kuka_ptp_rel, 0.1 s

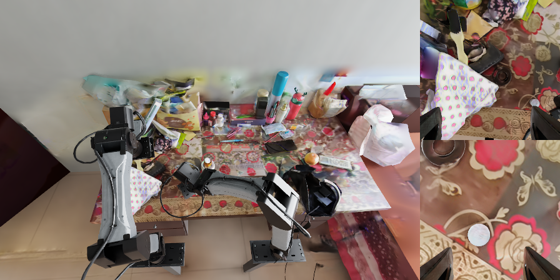R joints 59 106 74 -31 11 21, 255 122 77, 40 28 -87, 58 -82 0, 56. L joints 9 77 99 -83 0 0, 281 282 312, 48 7 -87, 15 -99 0, 71. Camera -125 56 887, 62 -4 -78, -3 -100 2

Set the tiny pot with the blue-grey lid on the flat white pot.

R: PTP_REL {A1 -0.01, A2 0.30, A3 -0.11, A4 0.23, A5 0.02, A6 0.02}
R: GRIP(56.9)
